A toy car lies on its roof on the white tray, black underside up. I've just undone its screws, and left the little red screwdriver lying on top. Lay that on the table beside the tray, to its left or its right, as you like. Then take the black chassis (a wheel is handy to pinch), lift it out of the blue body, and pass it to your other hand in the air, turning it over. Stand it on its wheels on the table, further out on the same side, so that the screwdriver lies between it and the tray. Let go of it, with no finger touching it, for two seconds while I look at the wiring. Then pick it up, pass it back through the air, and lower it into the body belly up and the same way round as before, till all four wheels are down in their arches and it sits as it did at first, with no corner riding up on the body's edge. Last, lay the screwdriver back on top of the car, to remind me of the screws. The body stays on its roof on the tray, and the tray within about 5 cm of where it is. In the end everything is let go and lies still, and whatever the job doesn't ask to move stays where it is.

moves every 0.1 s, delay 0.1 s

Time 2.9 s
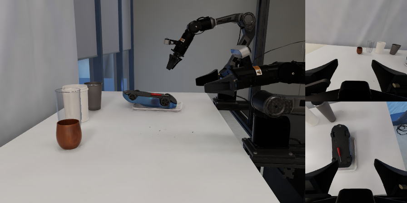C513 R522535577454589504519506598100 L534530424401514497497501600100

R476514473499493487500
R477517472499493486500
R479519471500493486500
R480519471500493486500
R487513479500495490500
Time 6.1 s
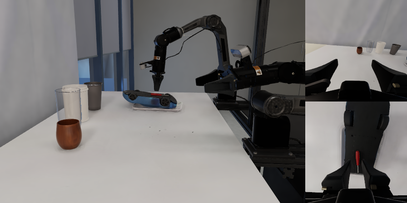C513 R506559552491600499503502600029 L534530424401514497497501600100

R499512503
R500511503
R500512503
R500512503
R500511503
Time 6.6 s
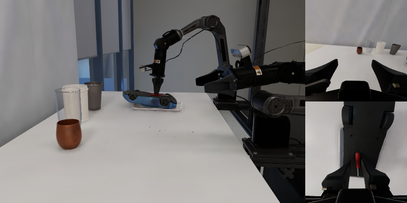C513 R506563552491600499502501600028 L534530424401514497497501600100

R500508503
R500505503
R500503503
R500503503
R500503503
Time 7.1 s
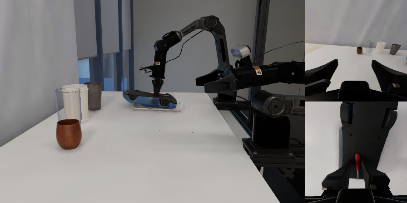C513 R506564552491600500502500600028 L534530424401514497497501600100

R500502502
hold
hold
hold
hold
R500500500500500500477
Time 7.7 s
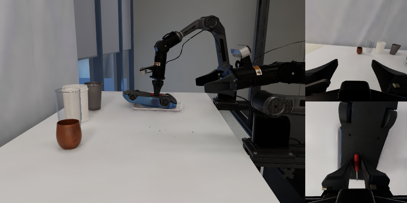C513 R506565553490600501502500600028 L534530424401514497497501600100

R500500500500500500477
R500500500500500500489
hold
hold
hold
R499484497500501500490
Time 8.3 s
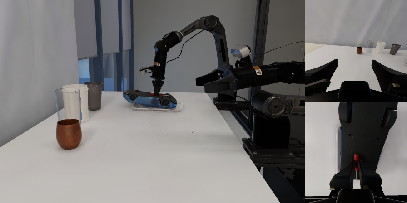C513 R506565553490600501502500600010 L534530424401514497497501600100

R499469494
R496469480499503498490
R494475468499504498490
R493484460499505497490
R493494457499506497490
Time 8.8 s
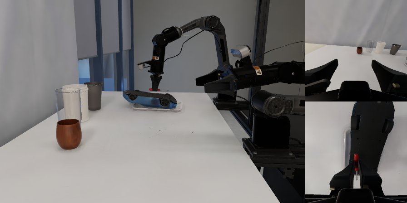C513 R503558546490600500504500600010 L534530424401514497497501600100

R494498457498506498490
R493499457497506500490
R495498470498505500490
R495504471498505500490
R495511469498505499490
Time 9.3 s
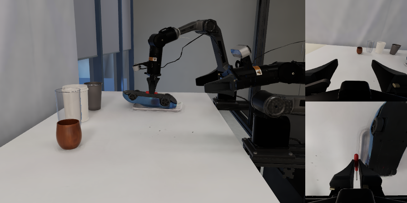C513 R500558530491600499510502600010 L534530424401514497497501600100

R494515465497505499490
R496523474499504497490
R498526484500503495490
R498526491501502495490
R497521494501502496490
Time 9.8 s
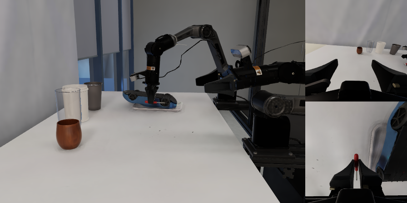C513 R499568521496600501514500599010 L534530424401514497497501600100

R498513494500501497490
R498509495
R498507496
R498507496
R499507496
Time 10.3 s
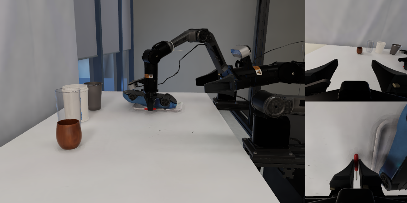C513 R498575521499600503515497599010 L534530424401514497497501600100

R500508496
R501508497
R501509497
R502506498
R502503498
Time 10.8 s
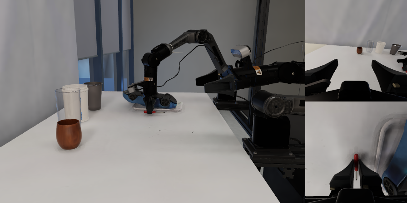C513 R498578521499600502515498599010 L534530424401514497497501600100

R502501498
R501500497
R501500497
R501500498
hold
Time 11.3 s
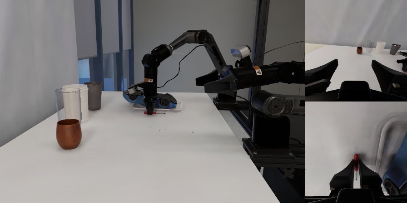C513 R498579520499600502515498599010 L534530424401514497497501600100

hold
hold
hold
R500499500500500500516
R500499500500500500516
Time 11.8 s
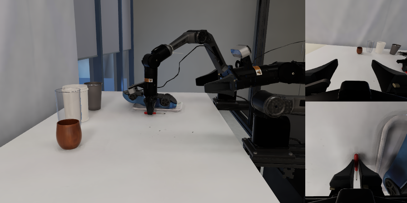C513 R498579520499600502515499599011 L534530424401514497497501600100

R500499500500500500513
hold
hold
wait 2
R500475500499500502500
R499451499498500504500
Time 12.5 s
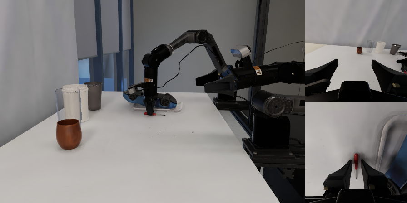C513 R498579520499600502515499599025 L534530424401514497497501600100

R493435508496500510509
R486429516495500515509
R479450527497500512505
R475473538501500508500
R473489543504500505500
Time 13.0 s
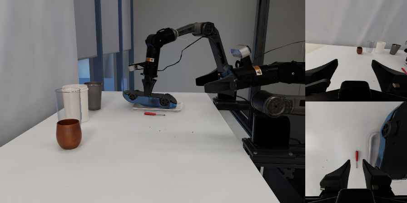C513 R494558523487599496516507599033 L534530424401514497497501600100

R479492533504500504500
R478493532504500503500
R478495532504500502500
R478497534504500502500
R481499532504500501500
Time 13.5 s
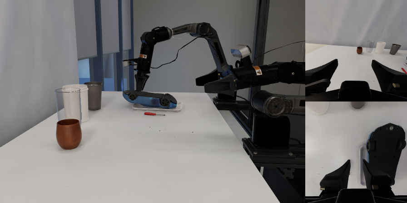C513 R485555535482598498516505599033 L534530424401514497497501600100

R486500525504499501500
R489503520503499501500
R491505517503499502500
R491507515
R491507513
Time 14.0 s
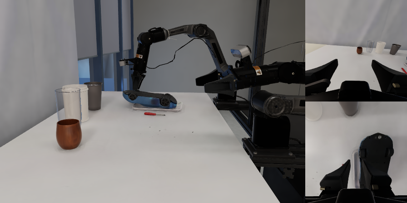C513 R481555542481598500516503599033 L534530424401514497497501600100

R492508513502500502500
R493508513
R493508513
R494507512
R495506510
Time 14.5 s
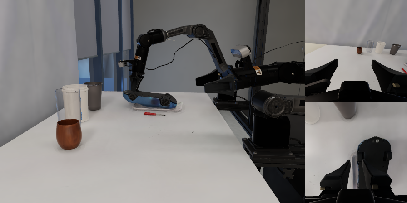C513 R479557545479598501516503599033 L534530424401514497497501600100

R497505509
R497503507
R497503507
R498502507
R498502507
R498502506
R499502504
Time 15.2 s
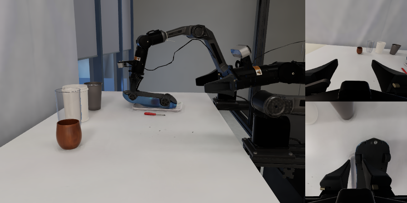C513 R478558547479598501516502599033 L534530424401514497497501600100

R500502501
hold
hold
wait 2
R498503500500500503496
R497507500500499504500
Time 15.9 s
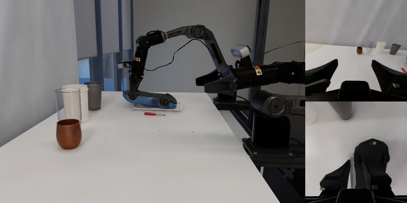C513 R478559548479598502516501599032 L534530424401514497497501600100

R497505500500499504500
R497502499500500503500
R497501498
R498500498
R499500498
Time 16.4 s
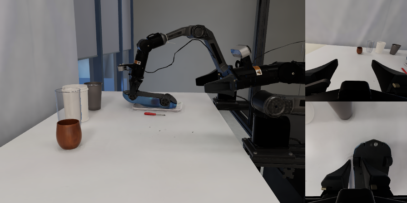C513 R477562548476597503515501599030 L534530424401514497497501600100

R500500498
R500499498
R500499498
R500502498499500501489
R500505498499500501489
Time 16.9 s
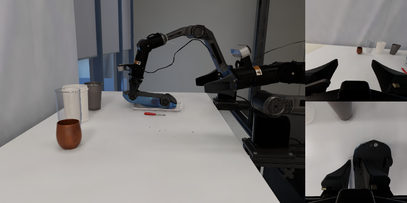C513 R477562548475597503515501599027 L534530424401514497497501600100

R500507498500500500493
R500504498
R500502498
hold
hold
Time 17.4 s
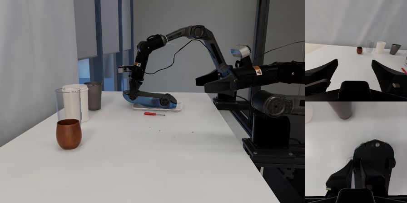C513 R477564548475597503515501599019 L534530424401514497497501600100

hold
hold
R499499500499500500481
R499499500499500500481
R499499499500500500483
R499499499499500500483
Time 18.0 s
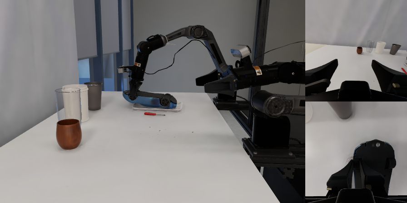C513 R477564548475597503515501599017 L534530424401514497497501600100

R499499499499500500483
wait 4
R501489500 L499500500507498496500
R503480500 L498499500514497492500
R505467501 L497498502518496490500
R507455502 L496495504520497490500
R507453502 L496495504517497492500
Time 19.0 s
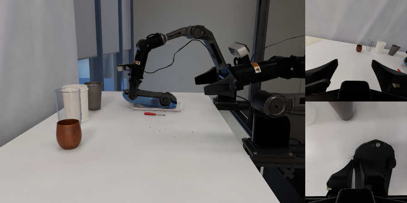C513 R477561547476597502515502599017 L534530425403523496494489599100

R510451498496500503490 L496495507517498492500
R513451495492500504490 L495494509518499492500
R513456495491500504490 L495494510517499493500
R515456491487500504490 L494492513518500493488
R518457488483499503490 L492490517521501492488
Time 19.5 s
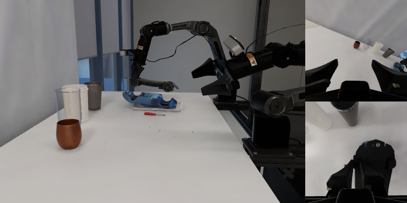C513 R479544545472596494515511598017 L532529428406534501490469595098

R516468491486499502490 L494491514516501494493
R518468489484499501490 L492488517518502494500
R520466487482499501490 L491486521520504493500
R517473490486500501490 L493489518516503495500
R518468487484499502490 L492486521518505495500
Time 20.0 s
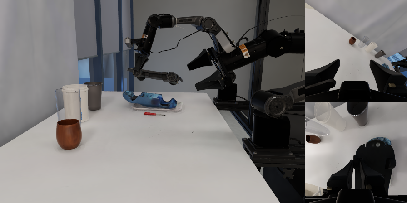C513 R484532539469591473514533594017 L529525434410542512488449585089

R519465485481499502490 L490483525520507495500
R521460483477499502490 L487476531523509494500
R523456481476499502490 L487472534524511495500
R524455479475499503490 L488470538523513496500
R524455479475499503490 L490469540522514497500
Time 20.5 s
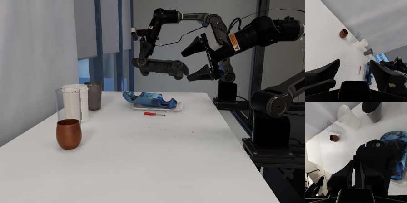C513 R489519533467580449512557582017 L525517445416543532490428569089

R524455479475499503490 L493469543521516497500
R522454479475500504490 L497469545520518497500
R522454479475500504490 L501468547519519497500
R521453480474500504490 L504468547518520498500
R520453480474500504490 L506467547518520498500
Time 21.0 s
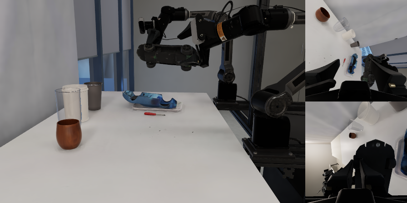C513 R497503524465558427508580560017 L524506461427535559498413549089

R520452481473501504490 L508466546518520498500
R520452481473501504490 L510465545518520497500
R520451481473501504490 L513464544518521497500
R521451481473500504490 L515463543518521497500
R522451480473500503490 L516463542517521497500
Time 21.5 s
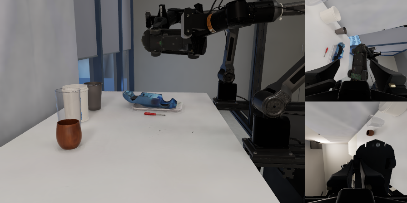C513 R503487517462529412503595530017 L527494478447521582503404527089

R523451480473499503490 L518462540517521497500
R523451481473500503490 L520462538517521497500
R517463488481500502490 L515472526513515499500
R511476494488500501490 L509483514508508500500
R507487499494500500490 L504491505504504500500
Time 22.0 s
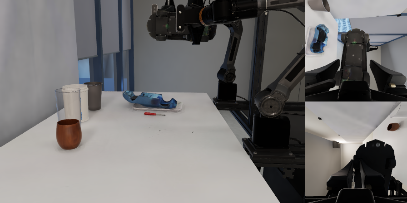C513 R509472509461501408497600502017 L532483492469506595501400507089

R506492500496500499490 L503493503502502501500
R506492500496500499490 L502494502
R506491500496500499490 L502494502
R505492500497499500490 L502495502
R504495500 L502497501
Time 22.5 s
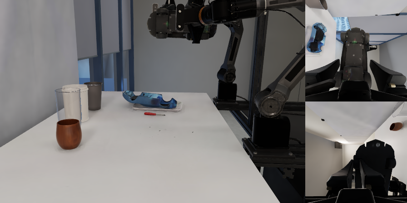C513 R510471509460498408497600499017 L533482492470504595502400505089

R502498500
R502499499
R502499499
R502500499
hold
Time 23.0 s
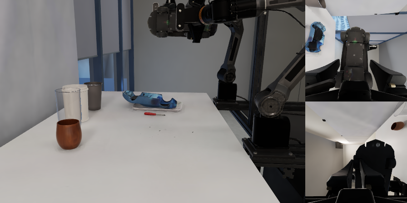C513 R510470509460497408497600498017 L533481493471504596502400504089

hold
hold
hold
hold
L498501509500506500490
L497502516501511500490
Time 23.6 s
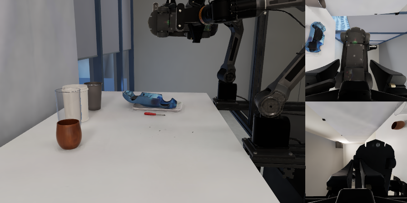C513 R511470509461497408497600498017 L533481493471504596502400504087

L498501515501511501494
L498502514501509500500
L500500513500507501500
L500499513500506501500
L500500511500505501500
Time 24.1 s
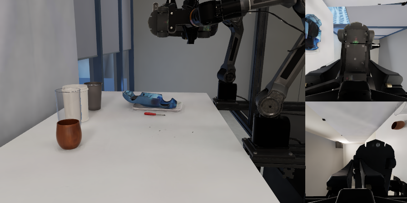C513 R511470509461497408497600498017 L531482498483503599502400504079

L500500509500503500500
L500500509
L500500509
L498500509
L496501506
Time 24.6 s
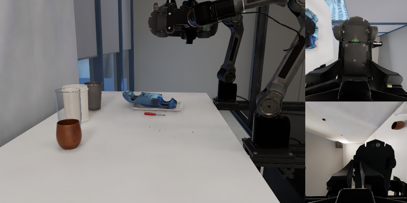C513 R511470509461497408497600498017 L532482503488503599503400503079

L496500503
L496500501500498500460
L497500500500498500460
L497501500500499500460
L497501500500499500460
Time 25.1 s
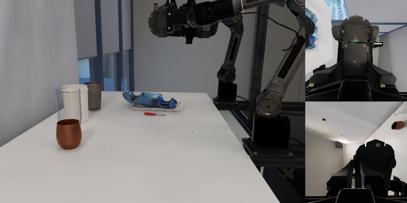C513 R511470509461497408497600498017 L532482504488503599503400503061

L497501500500499500460
L497501500500499500460
L498501500
L498501500
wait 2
R500500500500500499514
R500500500500500499506
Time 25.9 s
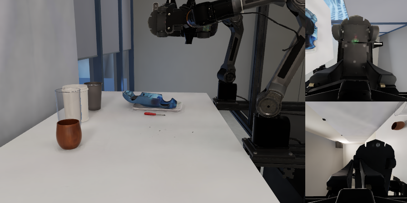C513 R510470509461497408497600498017 L532482504488503599503400503061

hold
L502498499
L502499499
L502499500
L502499500
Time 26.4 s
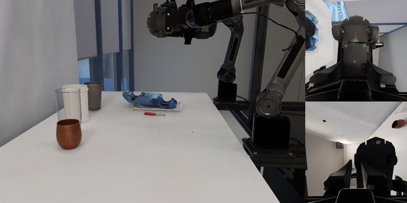C513 R510469509460496408499600496023 L531483504487503599504400504061

R503501507 L501499492
R506501515 L499499485
R509502521 L494509482494500501490
R509503525 L490521484487500503490
R505507518 L490530489481501506490
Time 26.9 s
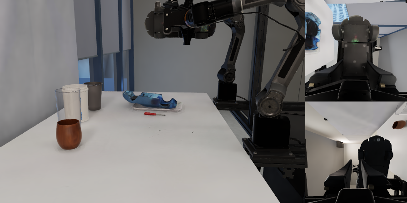C513 R513468513461495408496600496023 L529485500486506599501400506061

R501509510 L489533492478502507490
R498509504 L487533493477502508490
R497509503 L485534493477501508490
R497509503 L482534493477500508490
R497509503 L481535493477500508490
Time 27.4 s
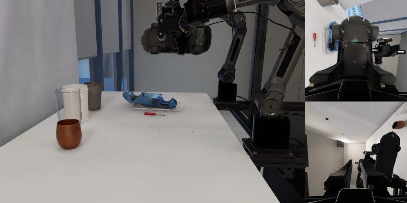C513 R515467516462495408496600496023 L524500497488534593508407535061

R497507502501501498511 L481534493476500508490
R498504501500501499511 L481534493476500508490
R499502501500501499506 L480533493476500509490
L479534492477500509490
L478533492477500509490
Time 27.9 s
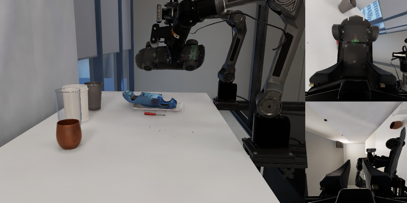C513 R514470517461496408498600497033 L519516494486562577515424563061

L477532492477500509490
L477532492476500510490
L476531492477500510490
L476531492477500511490
L475530492477500511490
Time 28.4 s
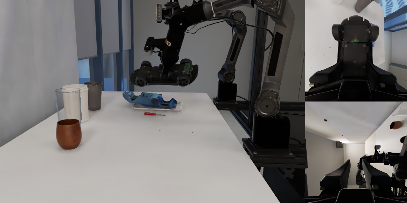C513 R514469517461496408498600497033 L513533491483583554521450584061

L474529493477500511490
L473529493477500511490
L474530494479501511490
L475532494480501511490
L478524496485501510490
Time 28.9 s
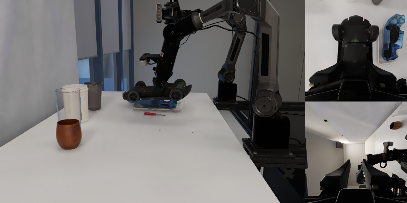C513 R514469517460496408498600497033 L507549487477594524524481595061

L480525498488502509490
L482525499491502509490
L484525500493502508490
L488517501495502506490
L492514501497503505490
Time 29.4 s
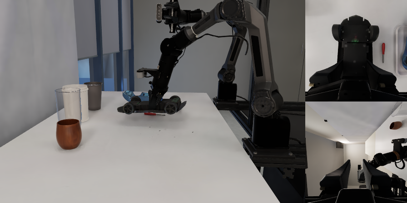C513 R514469517460496408498600497033 L502563486472595509524498597061

L493512501499503505490
L493512501499503505490
L494510501499503504490
L494508502499503504490
L495506502500503504490
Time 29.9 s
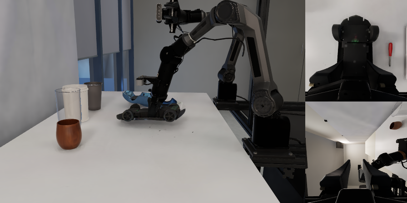C513 R514469517460496408498600497033 L502569485471595507523500597061

L495505502500503504490
L495505502500504504490
L495505502500504504490
L495502502500504504490
L495499502500503504490
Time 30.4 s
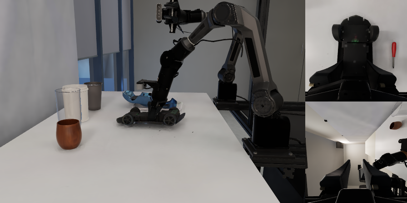C513 R514469517460496408498600497033 L502573485470595507524500597061

L495497502500503503490
L495496502500503503490
L495496502500503503490
L495496503500503503490
L496496502500503503490
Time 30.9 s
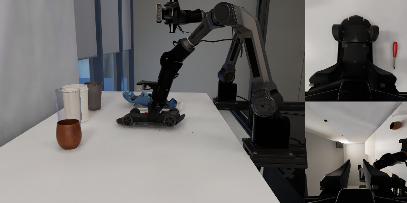C513 R514469517460496408498600497033 L501573485470595507524501597061

L496497502500503503490
L497497502
L499498501
hold
hold
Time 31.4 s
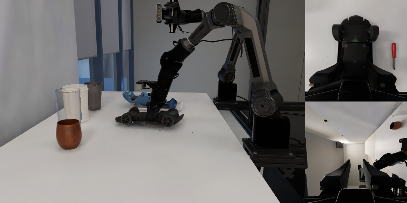C513 R514469517460496408498600497033 L500573486468594508526501597061

hold
L500502500
L500505500
L501507500
L501509499
L501511499
L501513499
L501514499
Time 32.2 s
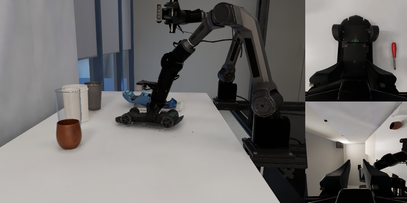C513 R514469517460496408498600497033 L500574486466594509528501596061

L501514498
L501514499
L501514499
L502512498
L504511496498498498490
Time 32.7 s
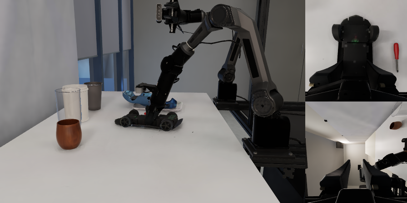C513 R514469517460496408498600497033 L499577487465593509528500596061

L504511496498498497490
L500500500500500500490
hold
hold
hold
L500501500500499500524
